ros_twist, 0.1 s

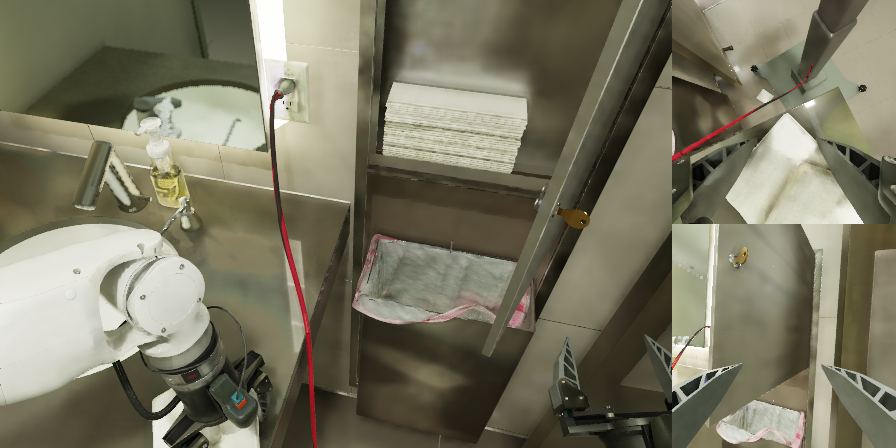R 419 -198 207, 96 18 20, 17 -98 6, 84. L 324 236 25, -12 -21 -97, -87 50 0, 76. Camera 78 64 712, 69 10 -72, 15 -99 0

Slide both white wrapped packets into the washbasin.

right_twist: {linear: {x: 0.000, y: 0.000, z: 0.000}, angular: {x: 0.00, y: 0.00, z: 0.00}}
right_gripper: {position: 0.084}
left_twist: {linear: {x: 0.068, y: 0.123, z: 0.001}, angular: {x: 0.00, y: 0.00, z: 0.00}}
left_gripper: {position: 0.076}
